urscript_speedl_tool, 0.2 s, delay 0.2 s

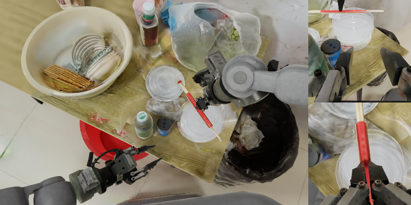R 140 850 290, -19 98 9, 84 11 53, 7. L 5 824 140, 80 41 44, 48 0 -87, 39. Camera 962, 0 94 34, 100 0 0

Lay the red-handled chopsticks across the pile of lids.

speedl(in_tool([-0.022, 0.011, 0.030, 0.01, -0.01, -0.07]), a=5) # right
rq_move(255) # right
speedl(in_tool([0.000, 0.000, 0.000, 0.00, 0.00, 0.00]), a=5) # left
rq_move(139) # left
